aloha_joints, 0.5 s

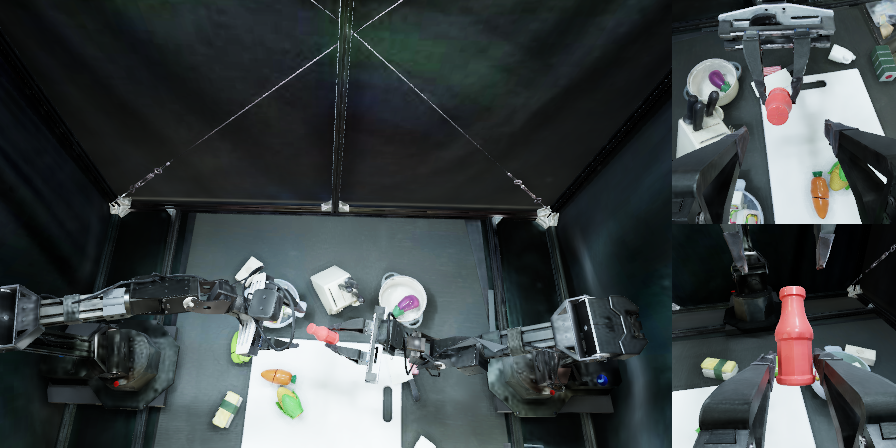R joints 1 -3 48 16 -44 -10, 27 5 226, 15 99 -5, 99 -15 0, 28. L joints 12 -24 31 -29 32 37, 30 74 284, -11 -81 -57, -99 14 0, 60. Camera -216 17 1256, 44 -2 -90, 2 -100 2
[0.213, -0.415, 0.548, -0.511, 0.564, 0.647, 1.00, 0.010, -0.046, 0.833, 0.273, -0.774, -0.180, 0.46]

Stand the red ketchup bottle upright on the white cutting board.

[0.220, -0.341, 0.534, -0.579, 0.531, 0.721, 1.00, 0.011, -0.044, 0.833, 0.272, -0.776, -0.180, 0.00]
